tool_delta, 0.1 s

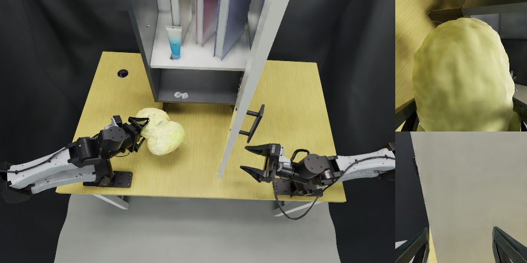R 163 705 247, -96 0 29, 29 0 96, 66. L -198 808 401, 54 47 70, 30 -88 36, 86. Camera 997, 1 90 43, 100 -1 0

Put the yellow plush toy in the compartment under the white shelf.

R500500500500500500499 L459548526477518492497
